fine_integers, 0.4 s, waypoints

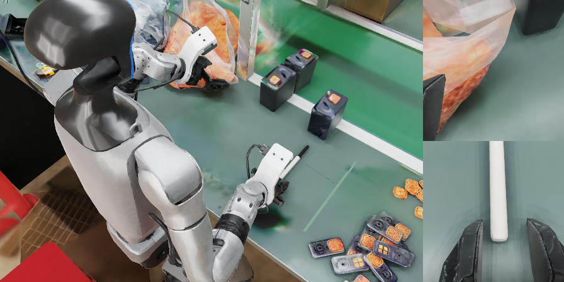R 294 -171 10, 83 5 -55, 6 -100 0, 28. L 349 94 141, 82 -21 -53, -26 -96 -2, 83. Camera -194 -421 825, 44 43 -79, 70 -71 0
29366,-17056,1001,-27428,-894,-14689,2820,34911,9430,14134,26266,-3652,14639,8296

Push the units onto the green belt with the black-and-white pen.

29336,-16665,840,-27387,-998,-14590,0,30295,13905,15206,25191,-5442,14024,8400
